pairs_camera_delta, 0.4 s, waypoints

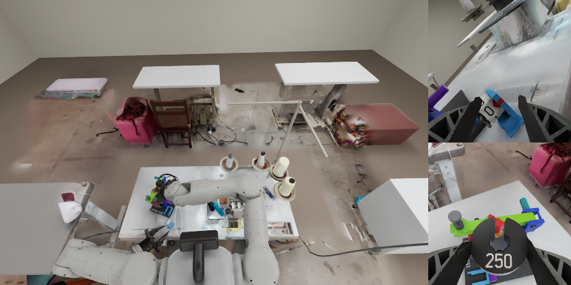R -301 262 1004, -55 13 82, 54 -70 47, 54. L -292 526 1079, 65 -38 65, 50 86 1, 44. Camera 1216, -2 -66 -75

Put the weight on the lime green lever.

R: position x=-44 y=+78 z=+16 rotation rx=-3.3 ry=+0.3 rz=+6.7 grip=-12 | L: position x=-3 y=+16 z=+13 rotation rx=-23.3 ry=-4.6 rz=-30.0 grip=-7
